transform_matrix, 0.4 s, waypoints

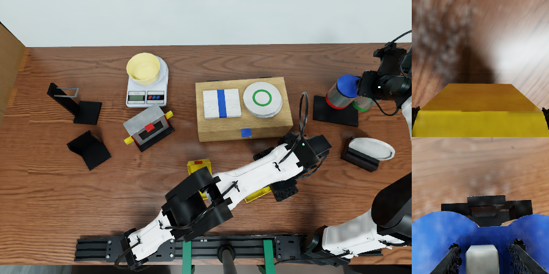R 453 -410 190, 60 -11 -79, -18 -98 0, 33. L 201 -138 67, -2 4 -100, -91 -42 0, 89. Camera 64 34 799, 35 3 -94, 1 -100 -3
right matrix: 0.779 -0.181 0.601 0.453 -0.142 -0.984 -0.111 -0.410 0.611 0.001 -0.792 0.190; gripper: 0.033
left matrix: 0.422 -0.906 -0.016 0.201 -0.906 -0.422 0.037 -0.138 -0.040 -0.001 -0.999 0.067; gripper: 0.089

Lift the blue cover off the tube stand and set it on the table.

right gripper: 0.023
left matrix: 0.430 -0.903 -0.009 0.202 -0.902 -0.430 0.033 -0.138 -0.033 -0.006 -0.999 0.069
